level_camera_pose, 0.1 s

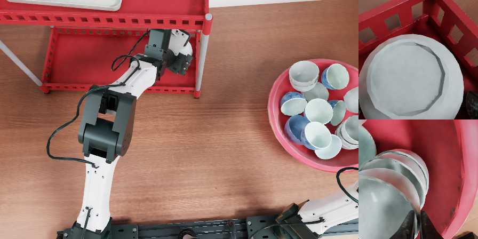R 536 781 219, -10 100 2, 72 8 -69, 4. L 0 865 532, 38 71 59, 83 1 -55, 89. Camera 899, 0 95 33, 100 0 0
R634695305490600502572508431004 L500716383538571559583501445089

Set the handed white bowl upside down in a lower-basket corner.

R636689306494600506572508431000 L497704380540568562584502445088
